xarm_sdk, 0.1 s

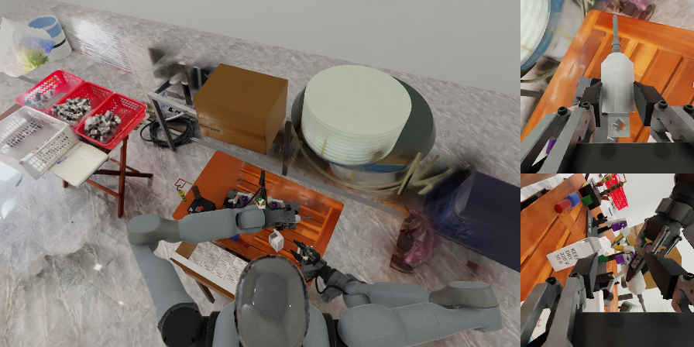R 361 -92 155, 69 70 -17, 39 -16 91, 54. L 489 -90 142, 37 -56 -74, -92 -11 -37, 34. Camera -110 4 1338, 57 3 -82, 3 -100 -2
right.set_servo_cartesian([360.8, -91.6, 154.9, 100.8, -22.6, 131.5])
right.set_gripper_position(464)
left.set_servo_cartesian([488.6, -89.6, 142.2, -153.3, -33.7, -98.9])
left.set_gripper_position(292)

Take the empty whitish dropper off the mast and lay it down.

right.set_servo_cartesian([360.9, -91.5, 155.1, 100.8, -22.5, 131.5])
right.set_gripper_position(469)
left.set_servo_cartesian([487.3, -97.9, 130.0, -156.5, -34.2, -97.6])
left.set_gripper_position(0)
